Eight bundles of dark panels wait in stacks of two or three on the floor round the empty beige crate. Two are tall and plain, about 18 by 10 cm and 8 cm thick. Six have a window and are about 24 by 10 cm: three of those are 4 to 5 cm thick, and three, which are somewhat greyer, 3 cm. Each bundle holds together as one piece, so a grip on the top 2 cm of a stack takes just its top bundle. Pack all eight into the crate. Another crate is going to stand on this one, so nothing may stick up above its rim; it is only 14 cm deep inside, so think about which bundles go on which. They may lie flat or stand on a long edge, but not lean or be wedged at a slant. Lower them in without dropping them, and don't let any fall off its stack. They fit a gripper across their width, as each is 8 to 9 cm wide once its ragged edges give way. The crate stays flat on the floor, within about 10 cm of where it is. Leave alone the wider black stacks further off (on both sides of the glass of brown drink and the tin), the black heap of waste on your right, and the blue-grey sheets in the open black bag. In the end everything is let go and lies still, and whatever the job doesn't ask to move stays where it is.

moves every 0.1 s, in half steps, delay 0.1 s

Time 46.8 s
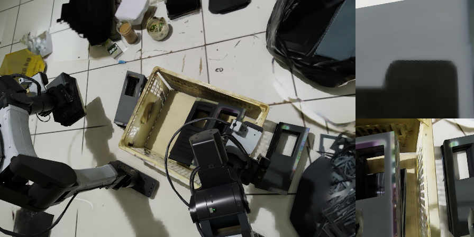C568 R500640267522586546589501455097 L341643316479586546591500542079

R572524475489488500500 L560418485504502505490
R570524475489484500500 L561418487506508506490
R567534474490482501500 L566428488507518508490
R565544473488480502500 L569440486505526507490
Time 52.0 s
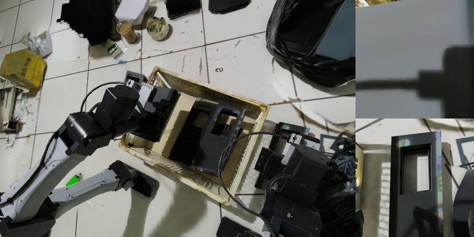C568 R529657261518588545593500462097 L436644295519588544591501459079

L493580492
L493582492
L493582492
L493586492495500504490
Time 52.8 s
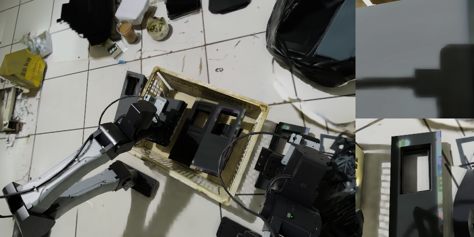C568 R529657261518588545593500462097 L435668295518588543591501459079

L493562492
L489560487493500505490
L490544491495500504490
L493532492
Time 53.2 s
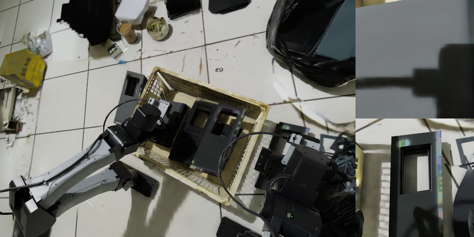C568 R529657261518588545593500462097 L435676294518588543591501459079

L494522494495500504519
L492520490495500504519
L490520491493500505517
L492520490495500504500
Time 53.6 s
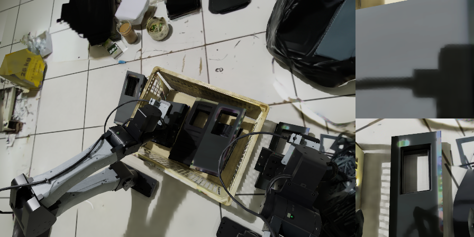C568 R529657261518588545593500462097 L435677295519588544591501459097

L492520490493500505500
L490520491493500505500
L495494493494500502500
L500466500498502501500
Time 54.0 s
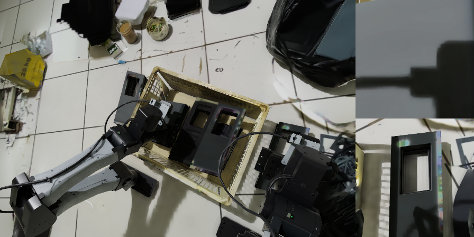C568 R529657261518588545593500462097 L434678294517589542591502459097

L506428504
L519390517507502491500
L517362524511502488500
L508352523509502488500
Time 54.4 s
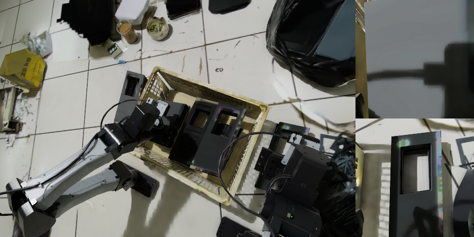C568 R529657261518588545593500462097 L433671292514591539591504459097

L494356530509502488500
L481362536509502488500
L471394538506502492500
L467418539504500492500
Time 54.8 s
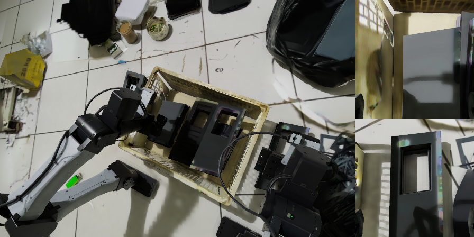C568 R529657261518588545593500462097 L429651296514590541593503462097

L458442542504498492500
L452452544506496494500
L448462544508496493500
L446468545508498493500
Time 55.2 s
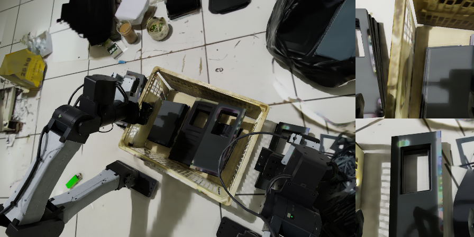C568 R529657261518588545593500462097 L420643303512589544595502470097

L444478545507498495500
L447482548507500495500
L447486548507498495500
L446490551509496495500
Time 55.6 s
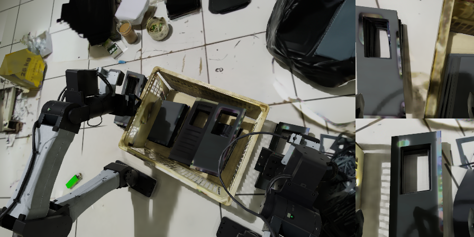C568 R529657261518588545593500462097 L408644310508589544598502478097

L446496551509496495500
L448500546507498495500
L466498531505502496500
L477504525505506496500
